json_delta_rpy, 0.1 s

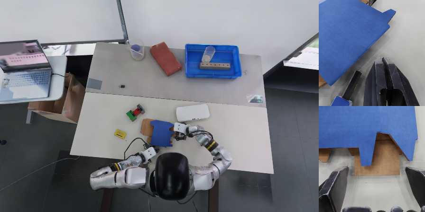R 245 -58 12, 7 57 -82, 99 -16 -2, 66. L 132 49 21, 44 -72 -53, -85 -52 1, 0. Camera 43 50 1084, 32 0 -95, 3 -100 1

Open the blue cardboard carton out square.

{"right": {"position": {"x": 0.5, "y": -0.2, "z": 0.4}, "rotation": {"roll": -0.2, "pitch": -0.4, "yaw": 0.0}, "grip": 0.54}, "left": {"position": {"x": 1.1, "y": -1.7, "z": -1.5}}}
